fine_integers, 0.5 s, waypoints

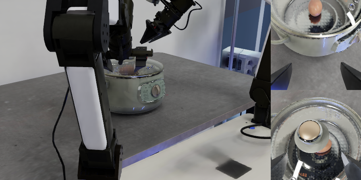R 344 -116 229, 52 41 -75, 47 -87 -15, 68. L 252 54 184, 49 -45 -75, -67 -74 1, 61. Camera -471 596 457, 73 -59 -35, -63 -78 0
34421,-11573,22923,-26145,-5740,-9212,6810,25185,5357,18399,25355,-9695,9600,6119

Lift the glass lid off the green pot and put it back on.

34777,-9638,23578,-26970,-7331,-9643,7070,25130,5350,18468,25332,-9774,9566,6180
